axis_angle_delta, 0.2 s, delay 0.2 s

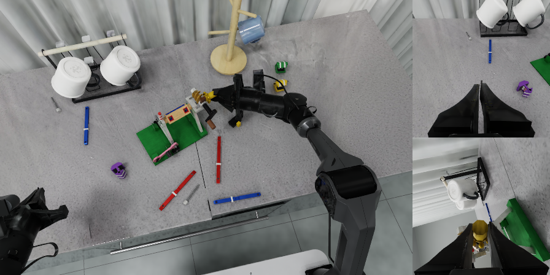R 547 -109 103, 50 85 -19, -25 -6 -96, 18. L 328 341 178, 82 1 -57, 1 -100 0, 0. Camera 141 -2 759, 39 -7 -92, -20 -98 -1

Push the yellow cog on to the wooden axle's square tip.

right position: -0.4 1.1 0.2; rotation: -0.38 -0.92 -0.04 0.4; gripper: 0.0
left position: 0.0 0.0 0.0
